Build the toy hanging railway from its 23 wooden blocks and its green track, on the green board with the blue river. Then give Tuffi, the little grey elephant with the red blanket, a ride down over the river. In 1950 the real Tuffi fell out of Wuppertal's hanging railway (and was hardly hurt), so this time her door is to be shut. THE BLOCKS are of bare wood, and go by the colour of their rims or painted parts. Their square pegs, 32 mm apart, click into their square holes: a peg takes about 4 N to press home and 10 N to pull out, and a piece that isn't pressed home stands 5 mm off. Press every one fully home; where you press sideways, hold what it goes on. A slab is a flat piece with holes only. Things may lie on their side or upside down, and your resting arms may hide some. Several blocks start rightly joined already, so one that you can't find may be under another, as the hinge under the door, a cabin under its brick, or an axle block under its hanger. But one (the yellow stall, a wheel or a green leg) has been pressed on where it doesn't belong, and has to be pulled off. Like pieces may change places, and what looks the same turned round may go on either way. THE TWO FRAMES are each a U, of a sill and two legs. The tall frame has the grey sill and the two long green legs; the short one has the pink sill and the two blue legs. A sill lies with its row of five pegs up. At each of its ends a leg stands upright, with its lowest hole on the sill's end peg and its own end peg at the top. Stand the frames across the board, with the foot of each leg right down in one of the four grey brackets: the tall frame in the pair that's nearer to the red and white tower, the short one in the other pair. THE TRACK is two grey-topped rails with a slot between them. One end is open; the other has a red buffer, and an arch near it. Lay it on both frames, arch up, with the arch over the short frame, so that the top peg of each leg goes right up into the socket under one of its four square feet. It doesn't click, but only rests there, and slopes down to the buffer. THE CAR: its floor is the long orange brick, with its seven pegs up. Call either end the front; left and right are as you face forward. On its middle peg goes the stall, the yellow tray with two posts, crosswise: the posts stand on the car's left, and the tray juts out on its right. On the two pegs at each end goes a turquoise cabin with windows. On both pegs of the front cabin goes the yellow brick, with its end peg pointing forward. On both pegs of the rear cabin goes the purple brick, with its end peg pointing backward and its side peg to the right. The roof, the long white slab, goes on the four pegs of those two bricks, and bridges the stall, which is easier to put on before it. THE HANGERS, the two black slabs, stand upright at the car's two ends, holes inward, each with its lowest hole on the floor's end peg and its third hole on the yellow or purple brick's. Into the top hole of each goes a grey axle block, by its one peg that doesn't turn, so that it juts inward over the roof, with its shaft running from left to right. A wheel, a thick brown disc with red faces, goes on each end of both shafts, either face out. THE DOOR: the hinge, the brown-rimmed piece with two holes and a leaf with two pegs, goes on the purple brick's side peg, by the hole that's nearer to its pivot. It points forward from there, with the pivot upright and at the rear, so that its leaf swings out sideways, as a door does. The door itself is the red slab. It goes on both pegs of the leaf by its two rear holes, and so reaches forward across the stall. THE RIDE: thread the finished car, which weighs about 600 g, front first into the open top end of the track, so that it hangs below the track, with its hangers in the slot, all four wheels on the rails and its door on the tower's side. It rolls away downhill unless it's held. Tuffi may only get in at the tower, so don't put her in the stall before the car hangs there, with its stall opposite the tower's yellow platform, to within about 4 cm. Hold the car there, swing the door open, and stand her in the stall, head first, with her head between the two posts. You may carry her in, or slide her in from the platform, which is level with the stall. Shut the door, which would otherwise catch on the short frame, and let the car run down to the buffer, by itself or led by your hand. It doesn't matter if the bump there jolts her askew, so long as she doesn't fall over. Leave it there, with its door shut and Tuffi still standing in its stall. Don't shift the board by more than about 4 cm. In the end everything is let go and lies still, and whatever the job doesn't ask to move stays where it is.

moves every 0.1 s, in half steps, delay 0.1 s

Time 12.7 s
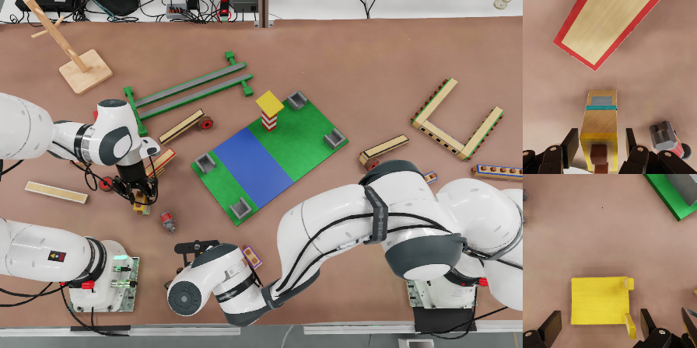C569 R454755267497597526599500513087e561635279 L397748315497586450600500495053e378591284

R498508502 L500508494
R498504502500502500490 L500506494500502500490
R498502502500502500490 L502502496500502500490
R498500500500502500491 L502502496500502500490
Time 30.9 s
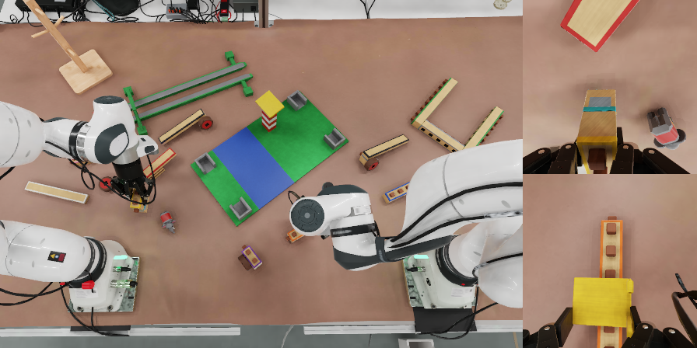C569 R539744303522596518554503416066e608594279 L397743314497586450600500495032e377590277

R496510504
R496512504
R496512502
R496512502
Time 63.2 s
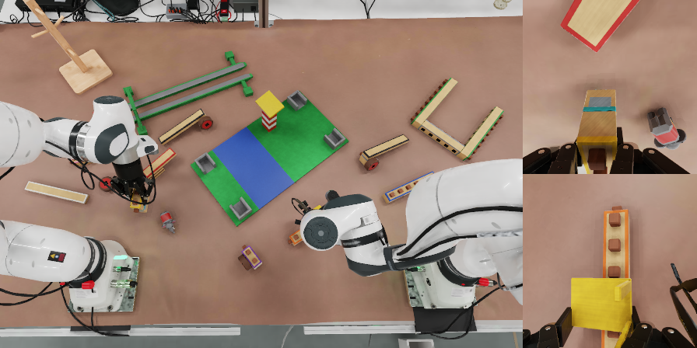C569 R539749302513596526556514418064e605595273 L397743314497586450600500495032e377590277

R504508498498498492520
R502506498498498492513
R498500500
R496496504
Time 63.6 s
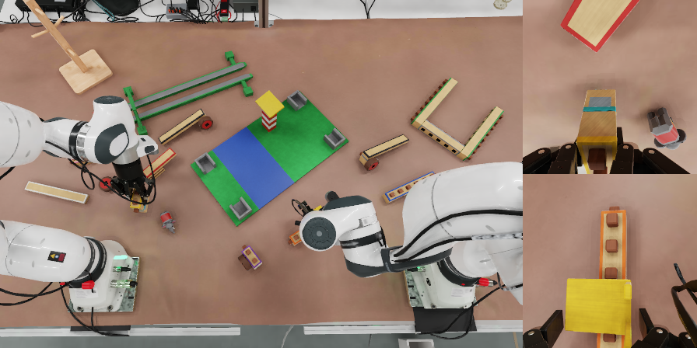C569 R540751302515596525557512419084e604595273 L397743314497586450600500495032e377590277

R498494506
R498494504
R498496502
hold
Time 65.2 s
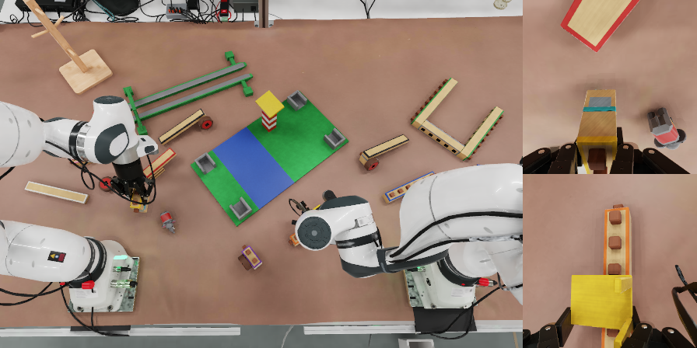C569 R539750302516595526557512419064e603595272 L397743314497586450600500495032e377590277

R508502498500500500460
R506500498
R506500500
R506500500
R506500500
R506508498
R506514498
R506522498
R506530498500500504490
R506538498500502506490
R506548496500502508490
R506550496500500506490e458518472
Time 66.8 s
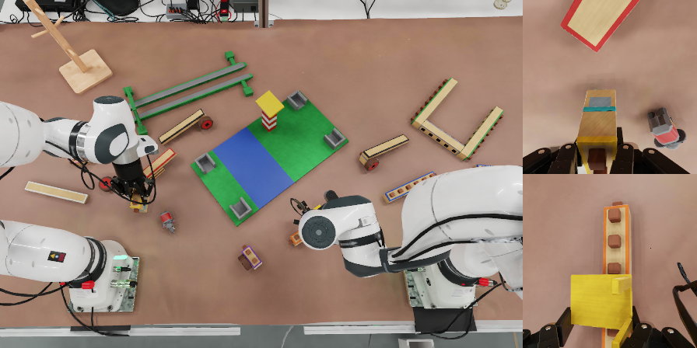C569 R538750302514596525557513419064e604595272 L397743314497586450600500495032e377590277

R506554500504500504490
R508554500e449526447
R510552498e451524445
R510552496500500504490
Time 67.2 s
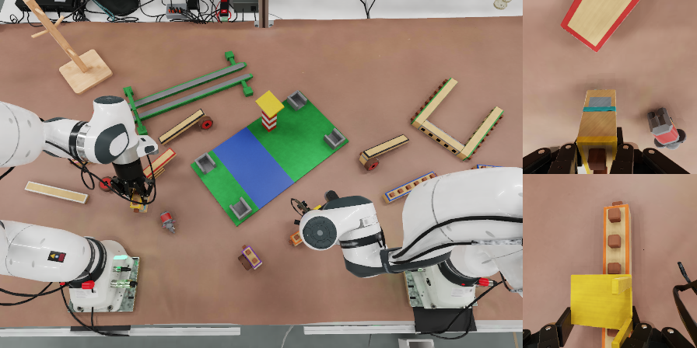C569 R538750302513596525556514419064e604595271 L397743314497586450600500495032e377590277

R510552494
R508552494498500502490
R506554494
R506554496498500500490e445530443
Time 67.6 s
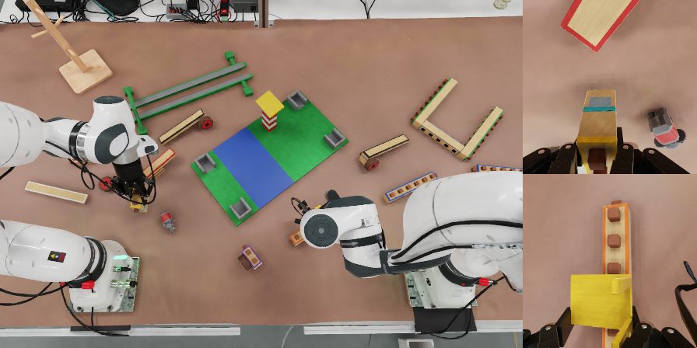C569 R538750302512596524556513418064e604595269 L397743314497586450600500495032e377590277

R506554498500498498490e441532437
R508554498506498496490
R510554498512498496490
R512554496514498496490
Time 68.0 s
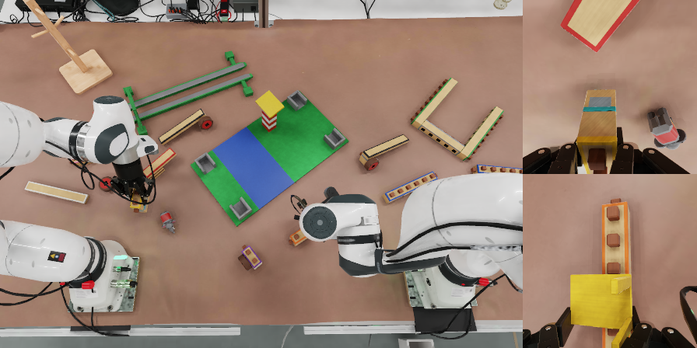C569 R538750302513597520556510418064e604595269 L397743314497586450600500495032e377590277

R514552494514498496490
R512552494514498498490e445534417
R510552494512498500490e445536415
R510552494510498500490
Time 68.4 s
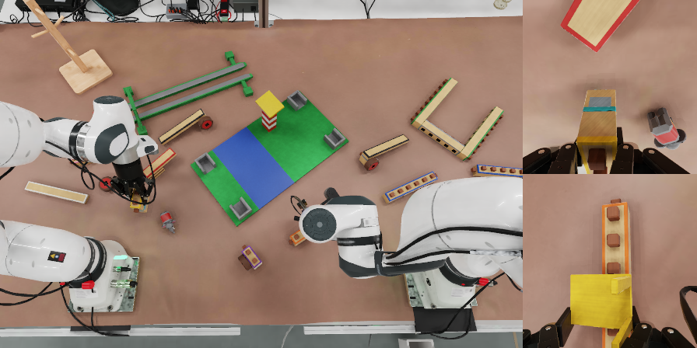C569 R538750302513597521556511418064e603596267 L397743314497586450600500495032e377590277

R510552496510498500490
R510540496510498498490
R510526498508498496490
R510518498508498494490e475518442
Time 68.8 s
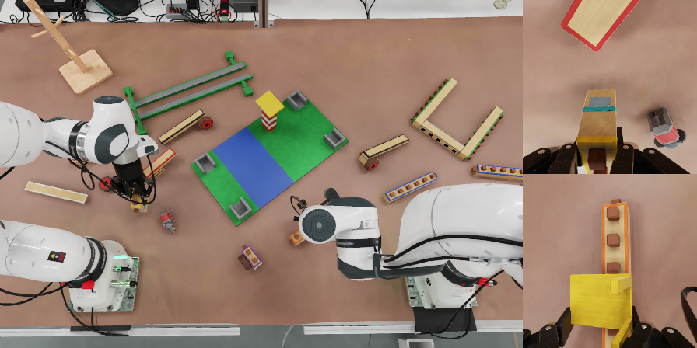C569 R538750302513597521556511418064e603596265 L397743314497586450600500495032e377590277

R510510498508496492490e481516444
R510510498508496492490
R508510498508498492490
R508510498506498492521
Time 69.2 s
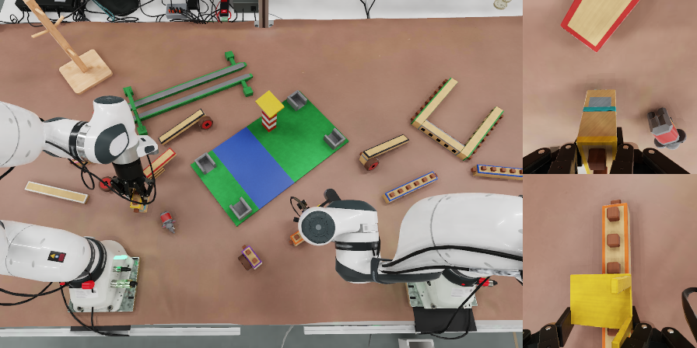C569 R538750302514596523556511418064e602596262 L397743314497586450600500495032e377590277

R508510498506498494521
R508510498504498494521
R502508498504498496514
R490502502
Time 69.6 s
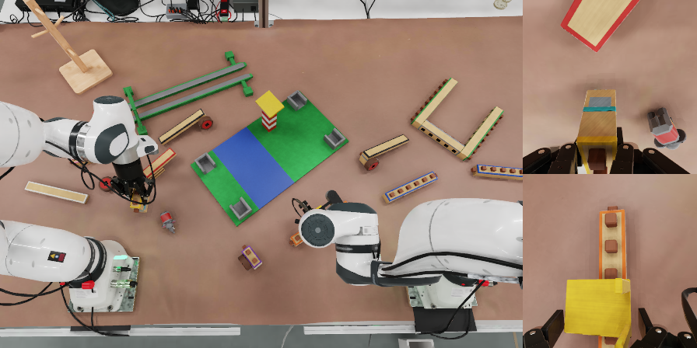C569 R541752302517596524556510418084e602597260 L397743314497586450600500495032e377590277

R484498502
R480494502
R482494502
R486494500
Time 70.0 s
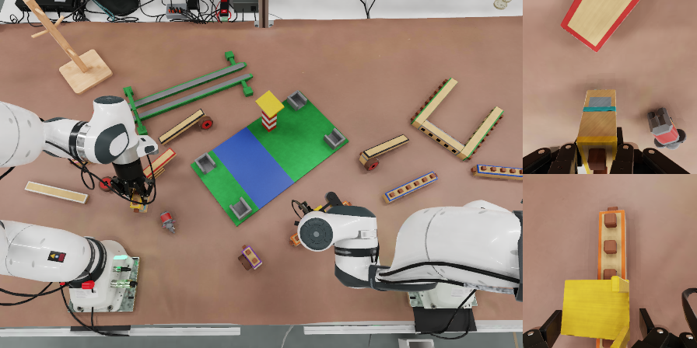C569 R541752302517595526557511419085e601598257 L397743314497586450600500495032e377590277

R492496500
hold
hold
hold
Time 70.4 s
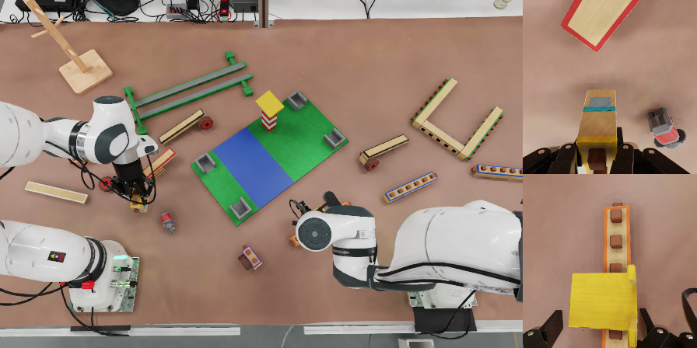C569 R539752302516595526557512419085e600598257 L397743314497586450600500495032e377590277

hold
hold
hold
hold
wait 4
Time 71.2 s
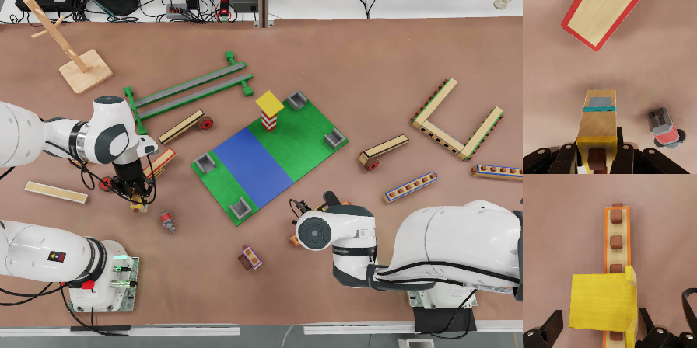C569 R539752302517595526557512419085e600598257 L397743314497586450600500495032e377590277

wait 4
R502500496500500500460
R502500496500500500460
R502500496500500500460
R502500498500500500460
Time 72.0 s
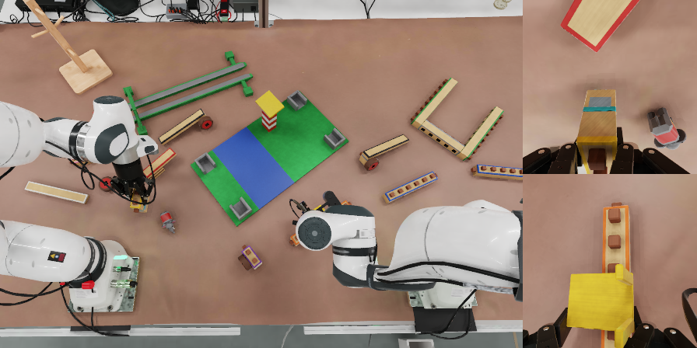C569 R539752302517595526557512419066e600598257 L397743314497586450600500495032e377590277

R502500498500500500460
R502500498500500500460
R502500498500500500460
hold
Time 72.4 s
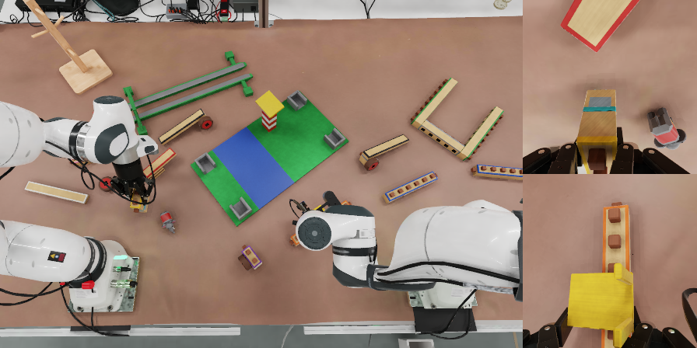C569 R539752302517595526557512419065e600598258 L397743314497586450600500495032e377590277

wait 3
R502506498
R502510498
R502522496500500504490
R502534496500500506490
R502546496500500510490
R502556496500500512490
R502562494502500512490e450536455
R504568494502500510490e444540451
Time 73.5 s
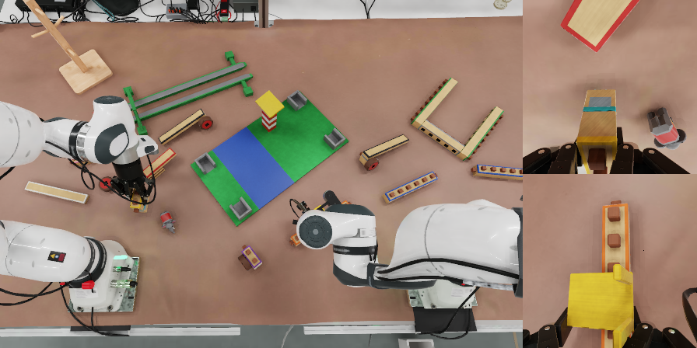C569 R539752302516596524557512418065e600598258 L397743314497586450600500495032e377590277

R502566496506500508490
R502566496508498506490
R502566498508498508490
R504566500510500508490e443548429
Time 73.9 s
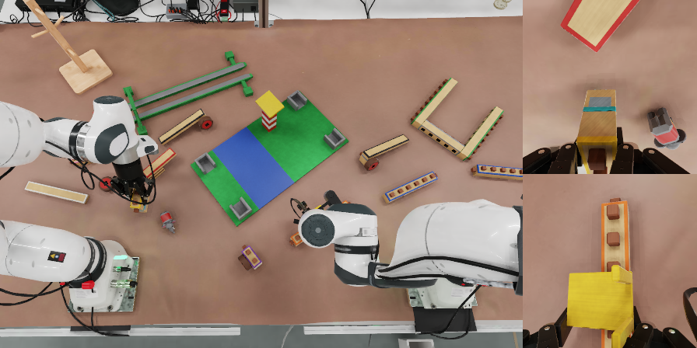C569 R539752302514596524556512418065e601598259 L397743314497586450600500495032e377590277

R506564500508500510490e445546433
R508564498508500510490
R500500500500500500490
R500500500
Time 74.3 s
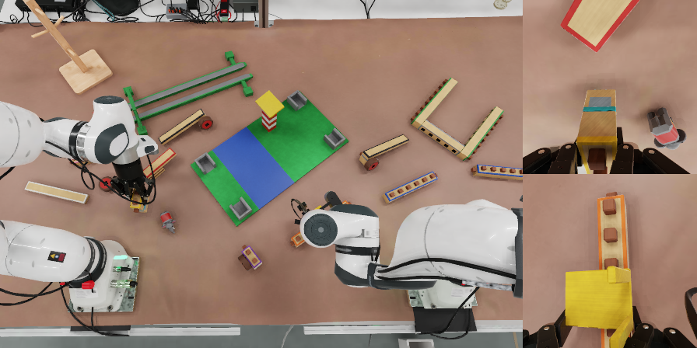C569 R538753301512597522555512418066e600598258 L397743314497586450600500495032e377590277

R492500506
R492500506
R492500506500500498519
R492500506500500500519
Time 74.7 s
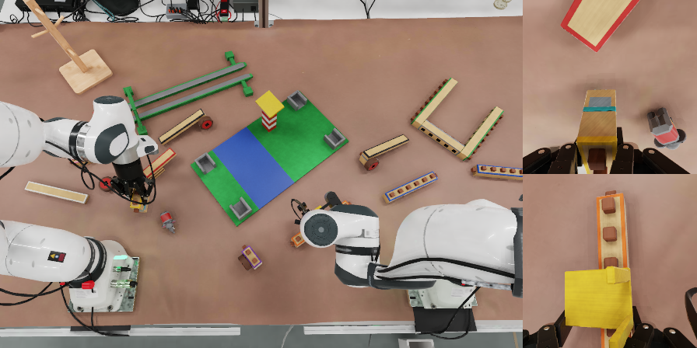C569 R538753301512597522555512417066e600598258 L397743314497586450600500495032e377590277

R492500506500500500519
R492500506500500500513
R492500506
R492500508
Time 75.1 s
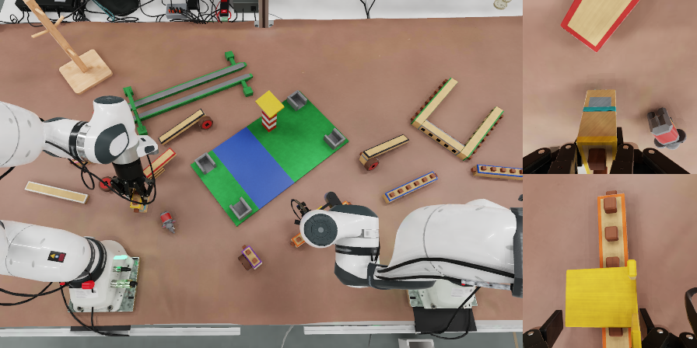C569 R538753301512597522555512417085e600598259 L397743314497586450600500495032e377590277

R492498506
R496500504
hold
hold
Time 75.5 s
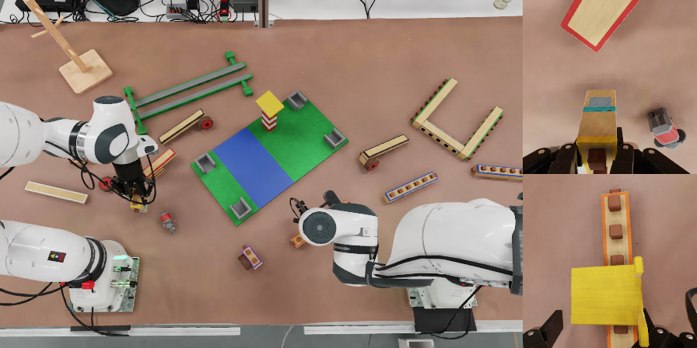C569 R537753301511597521555512417085e600598259 L397743314497586450600500495032e377590277

hold
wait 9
R500498502
R500494498
R500490496
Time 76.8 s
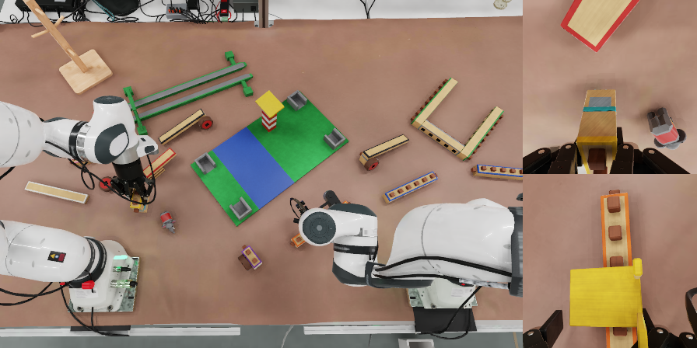C569 R538753301512597522555512417085e600598259 L397743314497586450600500495032e377590277

R502488496
R502474496
R502460498
R502438496e569464565
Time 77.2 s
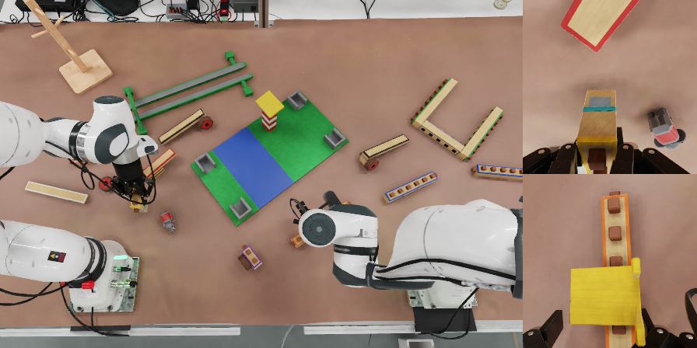C569 R538752302512597523556512418085e601598259 L397743314497586450600500495032e377590277

R502420488e603456649
R504402476492500502500
R508392466484500504500
R504404468476490506500
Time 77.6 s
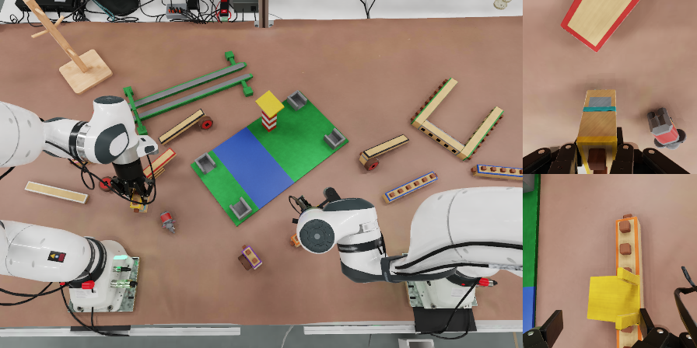C569 R538743304516594531558517420085e609594266 L397743314497586450600500495032e377590277

R496410482476478510500
R496428496482470510483
R502452494484462508483e591500569
R506472490486458506467e572502543
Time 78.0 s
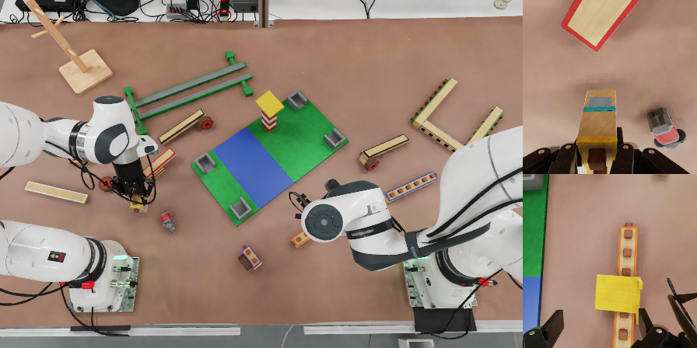C569 R538732302513596523566509425076e623592285 L397743314497586450600500495032e377590277

R510482494490456504482
R508488494490456504468
R504488492490456506482
R502486492488456508468
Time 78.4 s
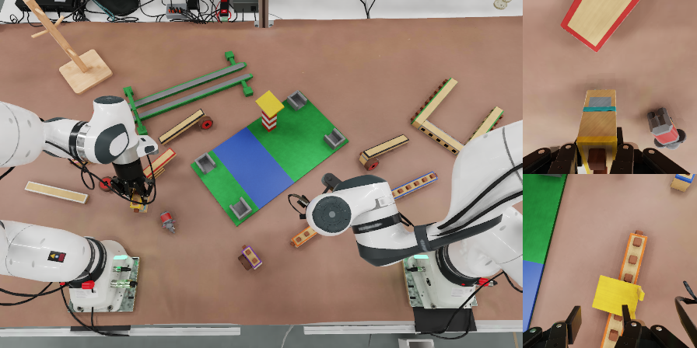C569 R539730303512597522580504440041e627591288 L397743314497586450600500495032e377590277

R504486492486456510482
R504486492486456510468
R504486492484456510482
R504488490484456510485
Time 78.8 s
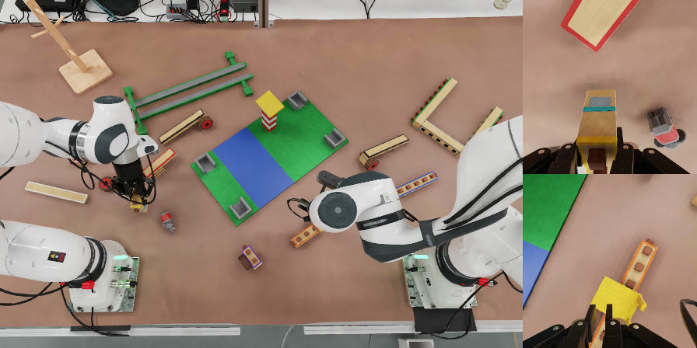C569 R540730303509597520591500458007e630592291 L397743314497586450600500495032e377590277

R504488490484456510500
R504488490486456510500e564516547
R502490488486456510500e562516545
R502490488486456510500
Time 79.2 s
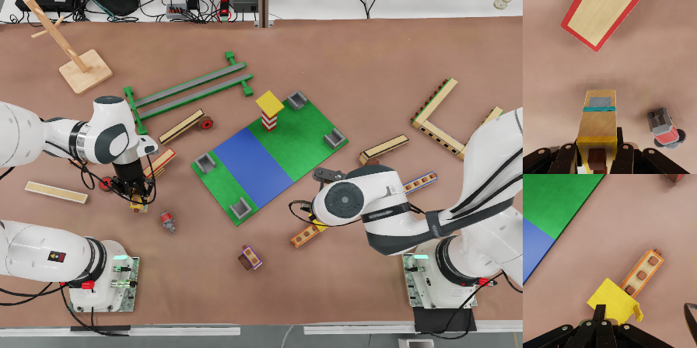C569 R541729304507598517597497477000e634593295 L397743314497586450600500495032e377590277

R502490488486456510500
R500490490486456510500
R500490488486456510500
R500490486486456510500
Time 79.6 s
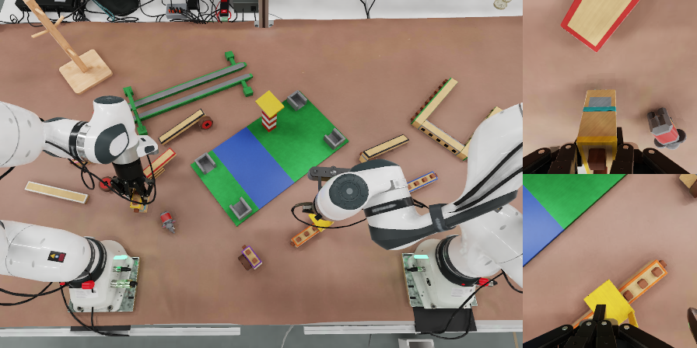C569 R542729305506599514600494498000e637594297 L397743314497586450600500495032e377590277

R500492482484456510500
R498492480484456510500
R498494478484456510500
R498494478486456508500
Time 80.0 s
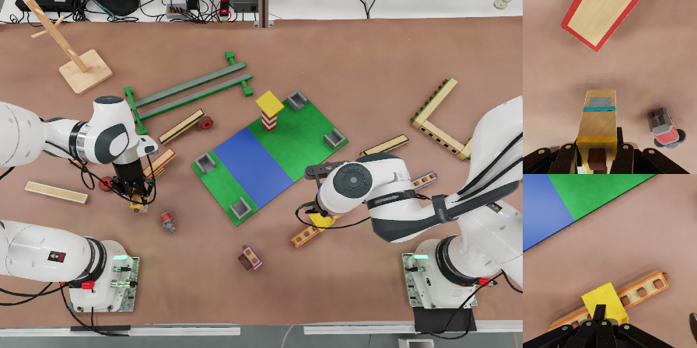C569 R542729306504599510598494519000e640595301 L397743314497586450600500495032e377590277

R500496478486456508500e543528550
R500500480486456508500
R502504482486456506500
R500512480486460506500
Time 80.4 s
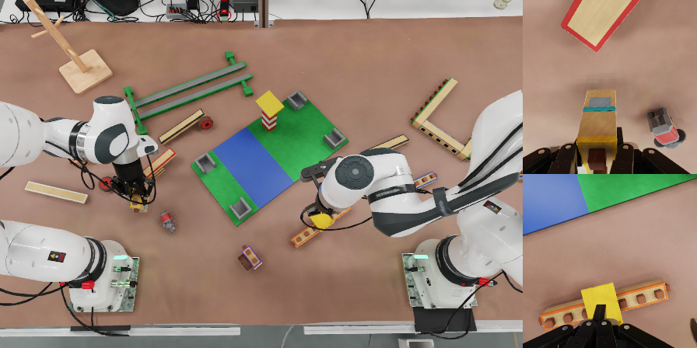C569 R543730306503600506592495540000e642597304 L397743314497586450600500495032e377590277

R498520478488464508500
R492522478490474508500
R488524478492484510500
R488522480494490510500
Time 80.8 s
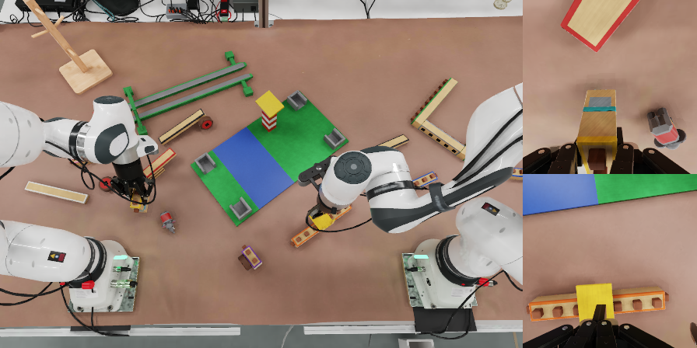C569 R544734306504600503584495553000e641598307 L397743314497586450600500495032e377590277

R488520482496492510500
R490516486498494510500
R490516488498496508500
R490518490500496508500
